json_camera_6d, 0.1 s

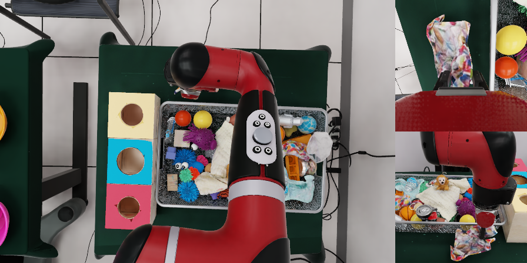R -15 -142 918, -1 -3 100, -14 99 3, 35. Camera 1031, 1 1 -100
{"arm": {"position": [-0.015, -0.142, 0.918], "rotation": [0.990, 0.141, 0.014, -0.142, 0.990, 0.027], "gripper": 0.035}}

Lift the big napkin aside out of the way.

{"arm": {"position": [-0.017, -0.135, 0.960], "rotation": [0.990, 0.141, 0.015, -0.141, 0.990, 0.011], "gripper": 0.000}}
